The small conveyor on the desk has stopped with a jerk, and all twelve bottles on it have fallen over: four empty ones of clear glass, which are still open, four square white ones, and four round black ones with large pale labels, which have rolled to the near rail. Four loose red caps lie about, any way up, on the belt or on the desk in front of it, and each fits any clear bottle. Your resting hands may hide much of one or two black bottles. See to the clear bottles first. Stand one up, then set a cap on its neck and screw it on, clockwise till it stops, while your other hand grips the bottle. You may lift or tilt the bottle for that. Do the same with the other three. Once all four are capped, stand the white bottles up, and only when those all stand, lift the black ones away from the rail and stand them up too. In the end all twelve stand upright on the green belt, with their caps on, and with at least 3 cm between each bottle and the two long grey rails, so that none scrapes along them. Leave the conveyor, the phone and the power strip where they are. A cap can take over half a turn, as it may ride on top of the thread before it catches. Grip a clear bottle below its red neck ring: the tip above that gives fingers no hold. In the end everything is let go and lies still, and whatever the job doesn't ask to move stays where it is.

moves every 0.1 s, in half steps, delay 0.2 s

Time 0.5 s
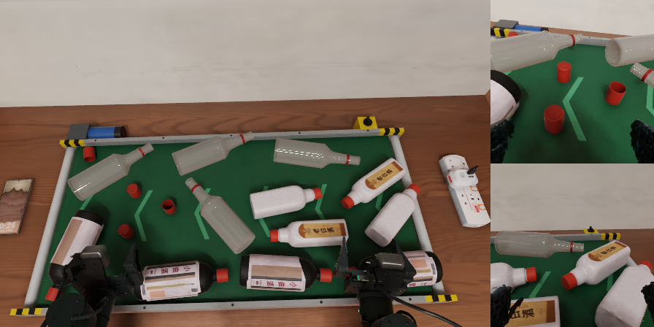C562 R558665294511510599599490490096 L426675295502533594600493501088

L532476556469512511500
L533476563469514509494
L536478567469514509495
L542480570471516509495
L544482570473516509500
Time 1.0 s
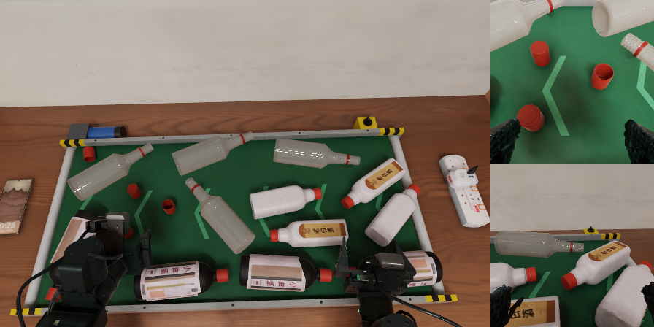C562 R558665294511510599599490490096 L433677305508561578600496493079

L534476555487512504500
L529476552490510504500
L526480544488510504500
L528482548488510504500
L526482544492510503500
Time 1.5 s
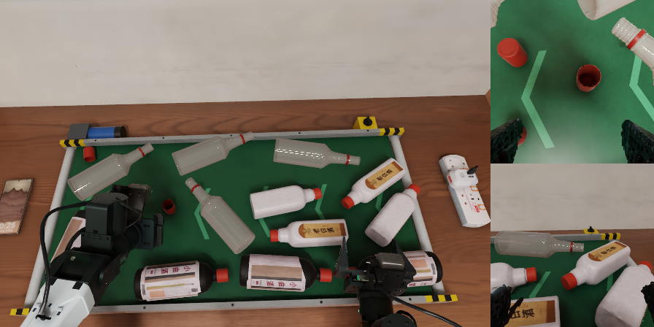C562 R558665294511510599599490490096 L439679314510578561599498487075

L518480534498508502500
L517480530500508500500
L517482530500508500500
L520482533498508500500
L521484531496508501500
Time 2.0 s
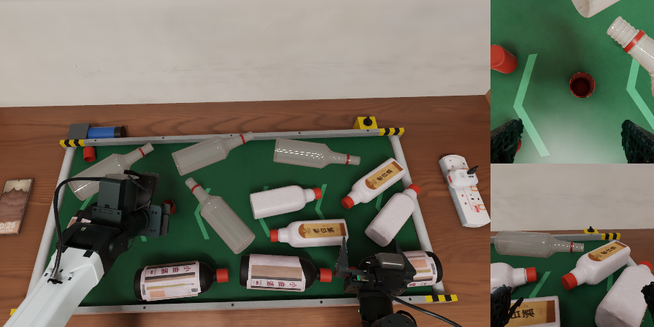C562 R558665294511510599599490490096 L441680318510584553599498484075

L521484531498508500500
L519484529500508500500
L516482524502506500500
L513482520504506497500
L513480518506504497500
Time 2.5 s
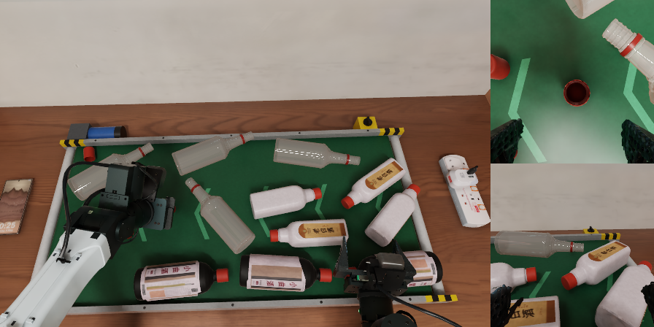C562 R558665294511510599599490490096 L443681321510587548598499482075

L511482518506504499500
L509482519506504499500
L509482519506504499500
L509484515
L508490509
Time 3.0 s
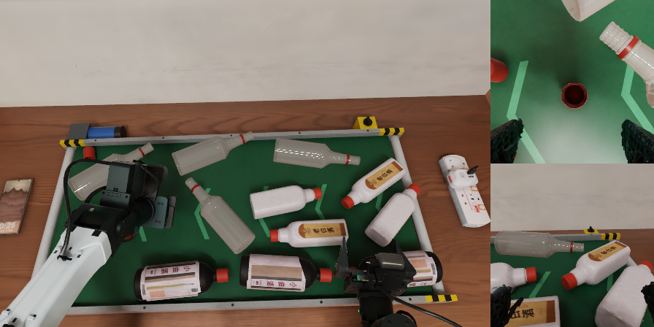C562 R558665294511510599599490490096 L444680322511587548598498481075

L505496505
hold
hold
hold
hold
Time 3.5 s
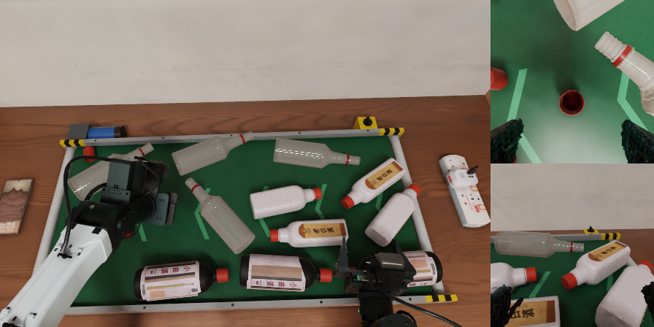C562 R558665294511510599599490490096 L445679323512586549598498480075

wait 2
L500520502
L500538502
L497562494
L495584481488500502500
L494574475486500502500
L495562481488500502500
L496552488492500501500
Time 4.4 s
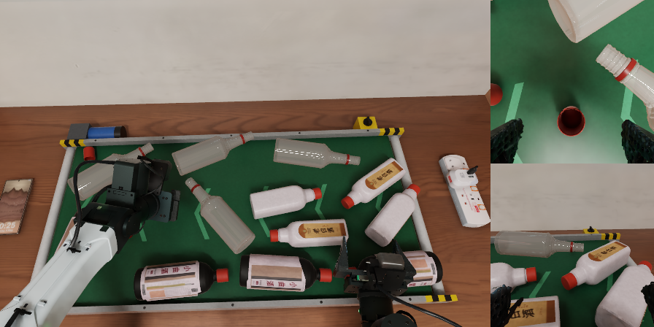C562 R558665294511510599599490490096 L446684327513584553598498479075

L496554490492498501500
L495554485488498502500
L495548483488498502500
L495544485490498502500
L496540487492498501500
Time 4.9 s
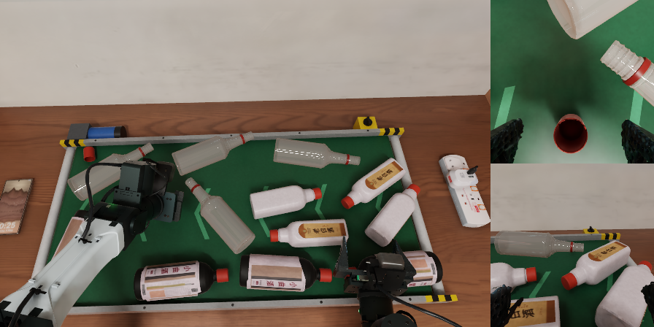C562 R558665294511510599599490490096 L446689329513584553598498479075

L496542487492498501500
L495542485492498501500
L495540481492498501500
L494536477490498502500
L494532475490498502500
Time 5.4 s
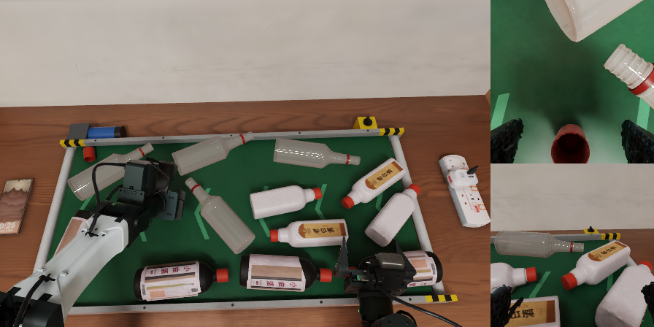C562 R558665294511510599599490490096 L446692331513584553598498479075

L494530475490498502500
L494528475490498502500
L494528475490498502500
L494524479492498501500
L496516487
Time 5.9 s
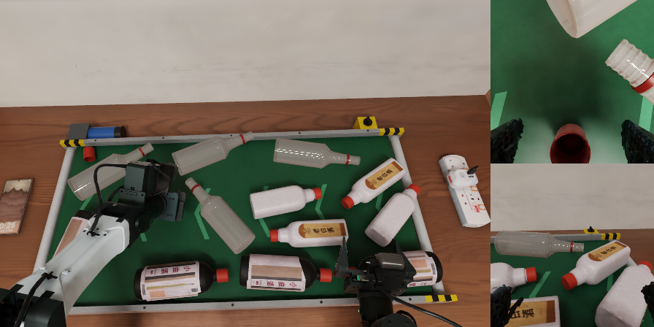C562 R558665294511510599599490490096 L446694330513585552598498479075

L499508492
L499504496
hold
hold
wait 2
L500500500500500500460
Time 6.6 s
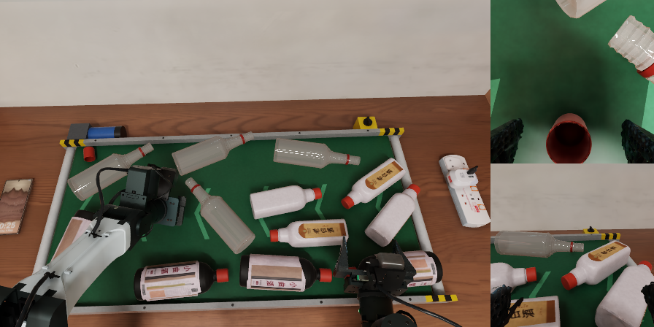C562 R558665294511510599599490490096 L446696328512586550598498479075

L500500500500500500460
L500500500500500500460
L500500500500500500464
L500500500500500500472
L500500500500500500473
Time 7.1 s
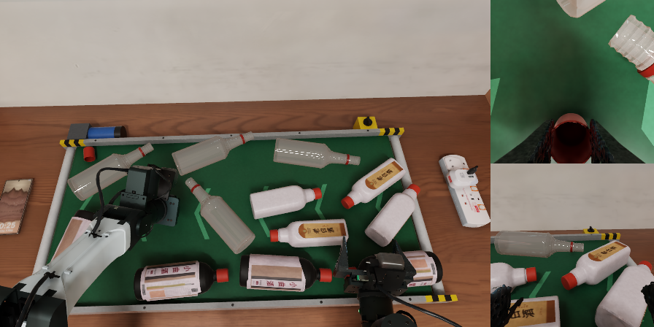C562 R558665294511510599599490490096 L446696328512586550598498479029

L500500500500500500473
R483494505503490504495 L498470500
R467488510504482510495 L496440501500500502490
R469490509502482510500 L497432507
R455490512502474514495 L509408517509500492490
R445478511507470515495 L520382523511500482490
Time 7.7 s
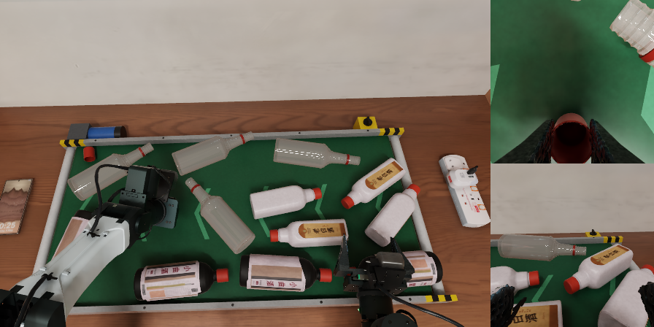C562 R557665294509509599599492492091 L445696325511589544598498480029

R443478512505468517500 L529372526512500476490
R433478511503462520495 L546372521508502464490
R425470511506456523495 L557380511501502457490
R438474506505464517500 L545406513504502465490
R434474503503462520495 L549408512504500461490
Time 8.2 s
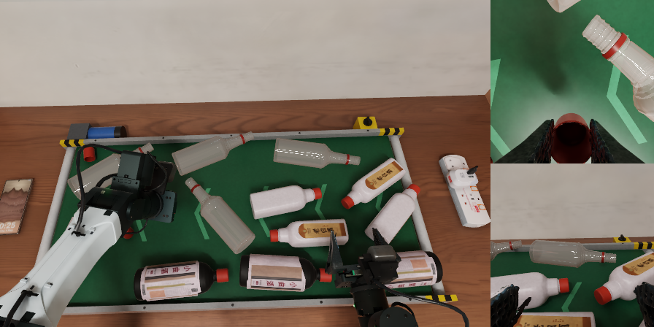C562 R548662297492506599600500508084 L449684323519591536597488480029

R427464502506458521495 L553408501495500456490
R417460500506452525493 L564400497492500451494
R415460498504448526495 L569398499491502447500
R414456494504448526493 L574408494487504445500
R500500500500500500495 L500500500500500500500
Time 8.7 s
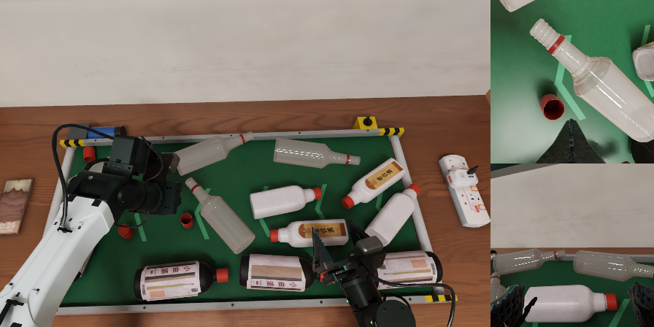C562 R537657299468499595594510532075 L459672320540588528592464483000

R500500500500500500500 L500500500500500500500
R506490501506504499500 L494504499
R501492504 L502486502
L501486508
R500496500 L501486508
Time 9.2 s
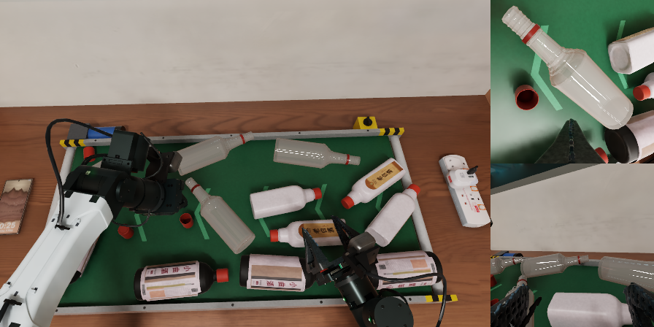C562 R532655298458496591590514542070 L462670318546586523589456486000

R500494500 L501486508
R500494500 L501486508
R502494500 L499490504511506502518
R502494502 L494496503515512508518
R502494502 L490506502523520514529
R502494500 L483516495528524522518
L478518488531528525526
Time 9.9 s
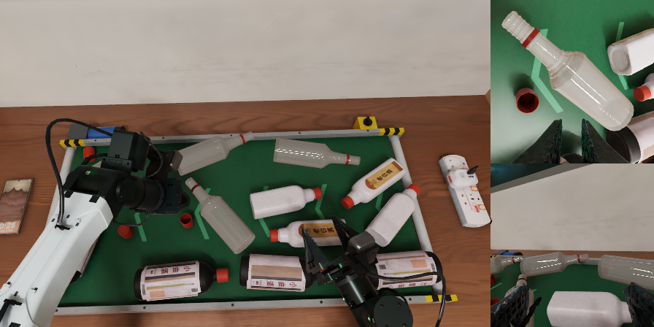C562 R532656298458496591590514542070 L462670319546585524589457482022

L478516488533530527519
L476514490535530529527
L478516489531530529518
L480510489524524524508
L483506493522520521500
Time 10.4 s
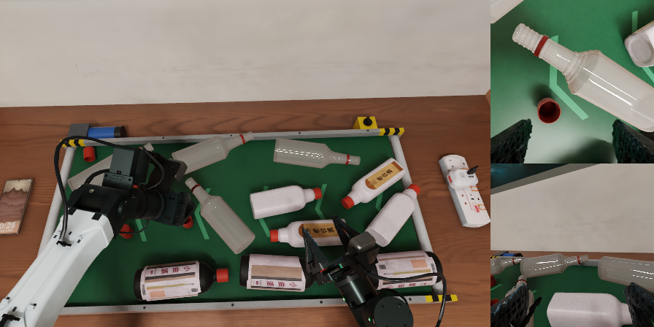C562 R532655298459496591590513541070 L460675318540586532589473462066

L483506493522518521500
L485506492521518519500
L484508490522520521500
L485508492522520521500
L487504492517514515505
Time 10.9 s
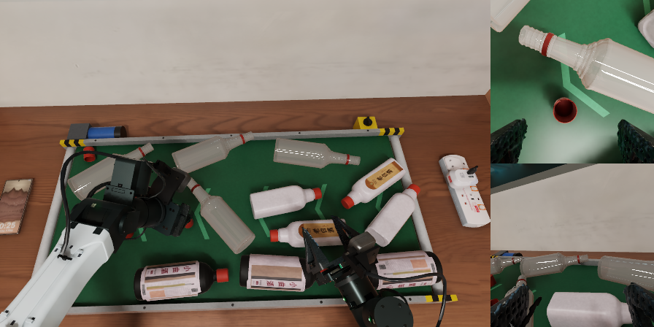C562 R532655298459496591590514541070 L458677317535586538585488449070

L489498494512510510500
L491494495509506507500
L493492497507504505500
L493494497507502505500
L493494497507502505500
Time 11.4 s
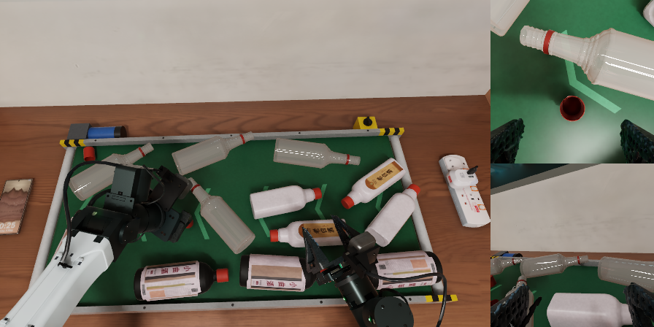C562 R532655298459496591590513541069 L457679316533586540582495443074

L496494499505500503500
L498496500
hold
hold
hold
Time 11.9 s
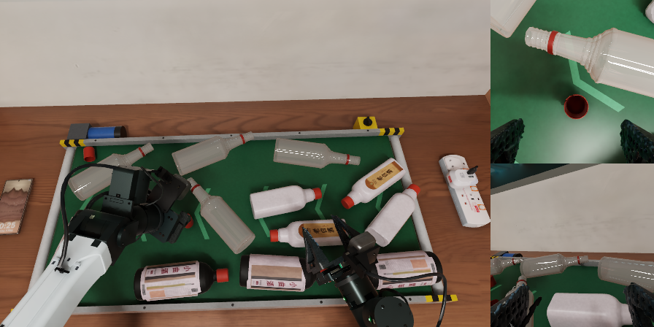C562 R532655298459496591590513541069 L456678316531585542582498443074

L502522498
L504544497
L502562489494502501500
L502568488492500501500
L503552491492500501500
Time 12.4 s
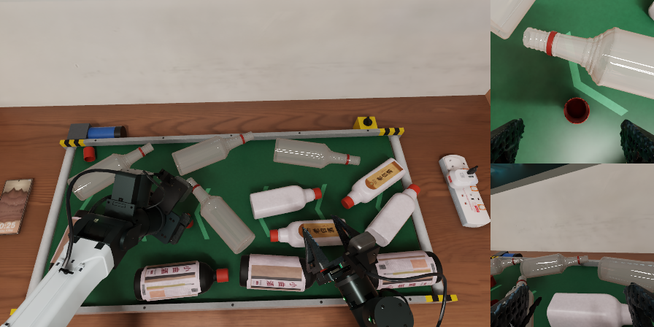C562 R532655298459496591590513541069 L456681316531584544582500442074

L506554497490500502500
L507548507492500501500
L507550507492498501500
L504544501492498501500
L502540502492498501500
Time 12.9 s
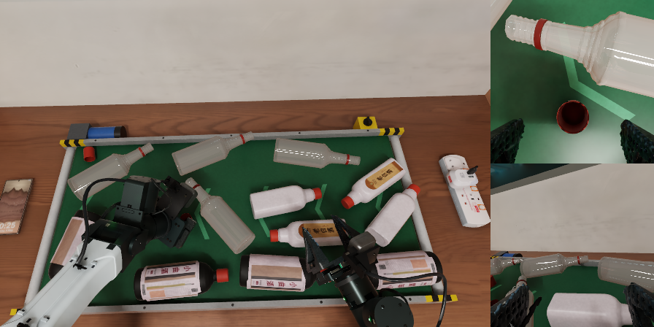C562 R532655298459496591590513541069 L458688317532584543581500441074

L503536504492496499500
L503538504492496499500
L504536501492496499500
L504536501492496499500
L504536501492496499500
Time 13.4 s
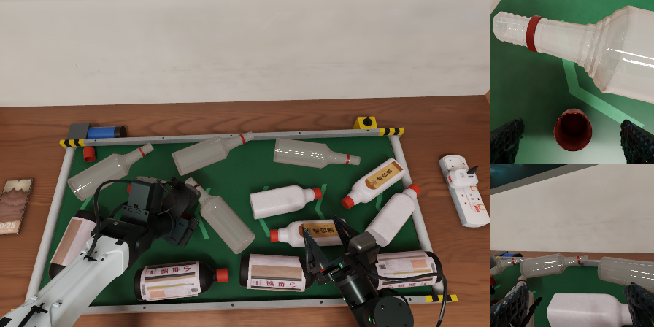C562 R532655298459496591590513541069 L459692318532584544580500440074

L502530498490496500500
L499526496490496502500
L497522496492496499500
L497520496492496499500
L497520496492496499500
